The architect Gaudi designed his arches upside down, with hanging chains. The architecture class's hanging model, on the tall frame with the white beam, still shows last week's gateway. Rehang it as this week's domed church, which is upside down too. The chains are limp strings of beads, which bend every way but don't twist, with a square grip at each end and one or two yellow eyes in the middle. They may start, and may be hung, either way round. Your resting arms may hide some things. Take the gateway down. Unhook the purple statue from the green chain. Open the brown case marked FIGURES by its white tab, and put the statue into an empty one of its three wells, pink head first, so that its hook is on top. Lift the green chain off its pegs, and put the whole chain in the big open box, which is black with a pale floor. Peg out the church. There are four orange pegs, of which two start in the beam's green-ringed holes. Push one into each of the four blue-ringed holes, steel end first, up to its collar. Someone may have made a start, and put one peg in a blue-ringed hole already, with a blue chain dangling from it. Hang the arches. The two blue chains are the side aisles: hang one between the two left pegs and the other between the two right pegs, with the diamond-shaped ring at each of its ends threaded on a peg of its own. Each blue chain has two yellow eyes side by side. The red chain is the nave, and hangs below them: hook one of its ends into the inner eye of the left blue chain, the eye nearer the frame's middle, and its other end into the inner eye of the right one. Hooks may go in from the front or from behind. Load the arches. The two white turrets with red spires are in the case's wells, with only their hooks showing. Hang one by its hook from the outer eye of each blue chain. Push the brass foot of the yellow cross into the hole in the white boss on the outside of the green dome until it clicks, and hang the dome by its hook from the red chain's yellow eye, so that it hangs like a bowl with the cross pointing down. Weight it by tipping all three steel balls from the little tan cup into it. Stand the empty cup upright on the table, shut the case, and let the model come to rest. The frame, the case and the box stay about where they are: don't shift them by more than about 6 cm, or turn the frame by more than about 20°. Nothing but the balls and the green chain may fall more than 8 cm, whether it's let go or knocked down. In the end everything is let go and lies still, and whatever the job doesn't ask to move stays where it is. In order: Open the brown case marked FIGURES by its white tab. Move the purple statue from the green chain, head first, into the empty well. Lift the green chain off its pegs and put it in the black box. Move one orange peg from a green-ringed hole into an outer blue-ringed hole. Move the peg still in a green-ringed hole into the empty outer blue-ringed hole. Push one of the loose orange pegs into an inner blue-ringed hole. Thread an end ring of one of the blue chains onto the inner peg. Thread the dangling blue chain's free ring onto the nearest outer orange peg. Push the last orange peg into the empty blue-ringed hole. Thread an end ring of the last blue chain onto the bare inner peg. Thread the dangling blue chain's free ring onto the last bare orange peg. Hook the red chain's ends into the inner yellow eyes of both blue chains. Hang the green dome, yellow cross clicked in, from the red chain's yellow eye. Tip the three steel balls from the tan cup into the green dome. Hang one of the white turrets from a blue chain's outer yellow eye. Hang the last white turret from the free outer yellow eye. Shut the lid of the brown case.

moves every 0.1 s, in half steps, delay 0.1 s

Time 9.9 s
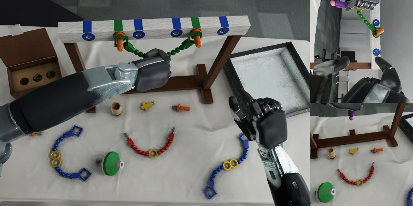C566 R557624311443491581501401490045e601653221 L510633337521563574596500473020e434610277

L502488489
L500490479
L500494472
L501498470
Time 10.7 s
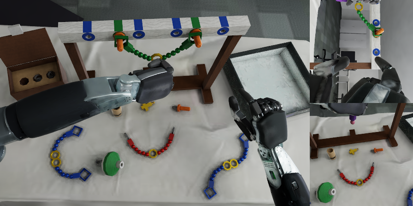C566 R557624311443491581501401490045e601653221 L511631329521563574596500472020e431610277

hold
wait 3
L495500488
L495500476
L469496473
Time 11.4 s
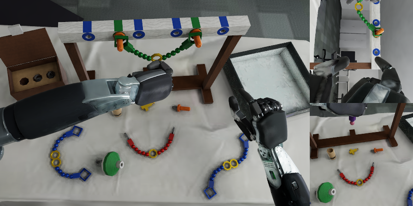C566 R557624311443491581501401490045e601653221 L511631328521563575596500473020e429610276

L442492473500498500490
L408488484
L388486490500496500490
L379490502500494500490
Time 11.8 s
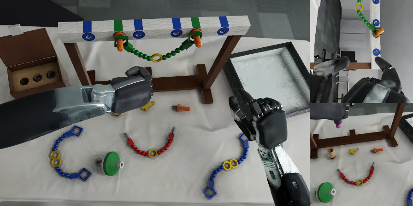C566 R557624311443491581501401490045e601653221 L496629323520563575597500474020e417608270

L382496508500494500490
L381506519502492501490
L381512526501494503490
L385520535499494502490
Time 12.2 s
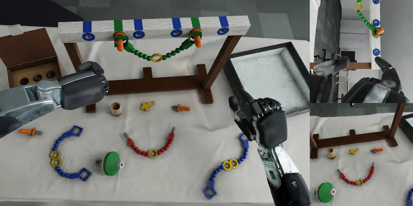C566 R557624311443491581501401490045e601653221 L472629325518563576597500477020e402605259

L385526542499492502490
L393538549499492502490
L397544554500494500490e494520494
L405548556498494499490e502526504
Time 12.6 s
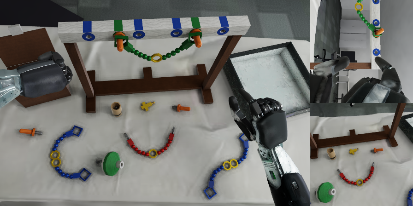C566 R557624311443491581501401490045e601653221 L449634335515562577598500481020e397605253

L414548557498494499490
L438552547
L457556538
L478554529
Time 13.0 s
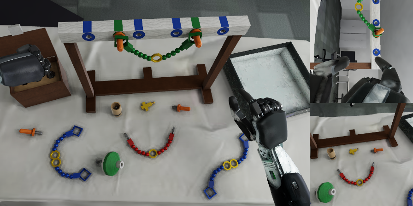C566 R557624311443491581501401490045e601653221 L432645346513562577599500483020e399610256

L489552524
L496538514
L498526508
L500512504
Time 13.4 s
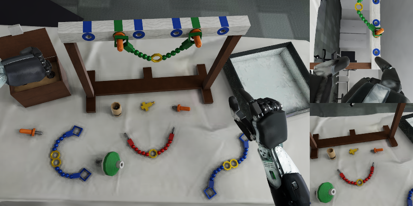C566 R557624311443491581501401490045e601653221 L431652350513562577599500484020e402614259

L502506501
hold
L503504499
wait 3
L502502497
L504502493
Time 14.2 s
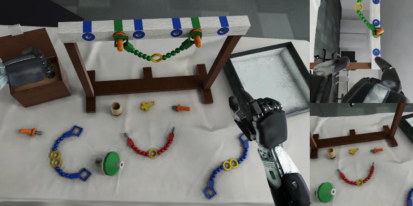C566 R557624311443491581501401490045e601653221 L431653350513563577599500484020e403614259

L503502490
L503502490
L503502490
L503502490
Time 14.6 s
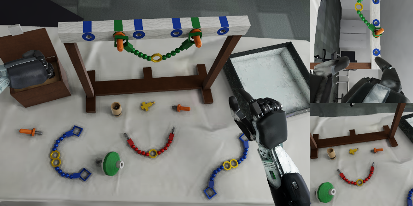C566 R557624311443491581501401490045e601653221 L432654348513563577599500484020e402614258

L502502492
L502500492
L502500492
L502500492
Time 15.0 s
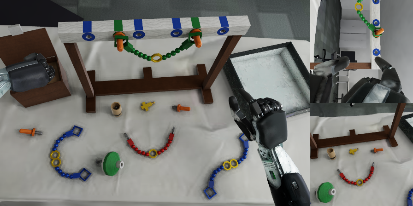C566 R557624311443491581501401490045e601653221 L433654347513563577599500483020e401614257

L503500490
L502500492
L502498492
L502498492
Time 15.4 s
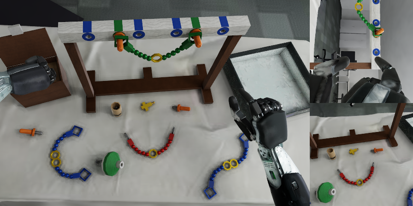C566 R557624311443491581501401490045e601653221 L434655345513563576599500483020e400614256

L504498493
L504500493
L502500492
L502500492
